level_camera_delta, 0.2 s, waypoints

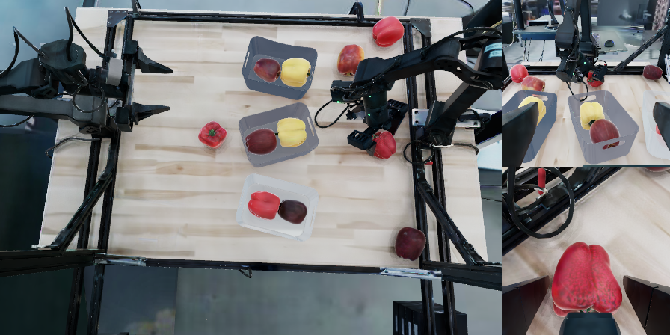R 360 928 270, 33 77 -54, -74 -13 -66, 80. L -185 679 319, 99 17 -3, -3 0 -100, 80. Camera 959, 0 98 21, 100 0 0

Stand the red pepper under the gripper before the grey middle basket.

R500500500500500500496 L501502500500500501501
